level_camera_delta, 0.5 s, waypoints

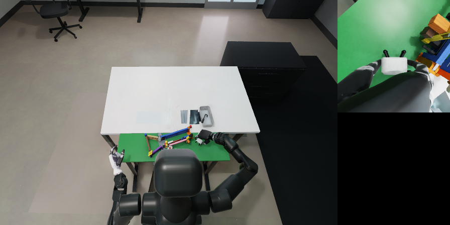R 242 1203 537, -19 98 -6, -78 -12 61, 46, tips 2 83 169, 2 146 186, -10 96 122, -27 101 119, -48 106 117. L -322 1081 434, 46 -41 79, -86 3 51, 54, tips -5 91 166, -4 160 173, 7 110 114, 24 113 115, 42 111 114. Camera 1249, 1 83 56, 100 -1 0

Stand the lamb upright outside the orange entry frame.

R501483542562465485454 L500500500500500500503t500501500i500499500
